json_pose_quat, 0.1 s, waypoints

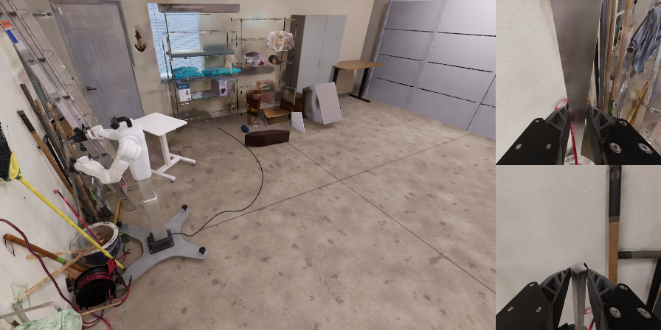R 474 -306 1102, 99 10 -10, 9 -99 -11, 23. L 520 -284 854, 62 -61 -50, -76 -62 -19, 18. Camera -158 1796 1974, -34 -77 -54, -92 40 0
{"right": {"position": [0.474, -0.306, 1.102], "rotation": [0.069, -0.742, 0.005, -0.667], "gripper": 0.023}, "left": {"position": [0.520, -0.284, 0.854], "rotation": [0.138, 0.759, -0.416, 0.482], "gripper": 0.018}}

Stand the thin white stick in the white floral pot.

{"right": {"position": [0.486, -0.270, 1.135], "rotation": [0.101, -0.742, -0.006, -0.662], "gripper": 0.000}, "left": {"position": [0.527, -0.234, 0.887], "rotation": [0.109, 0.775, -0.399, 0.477], "gripper": 0.000}}
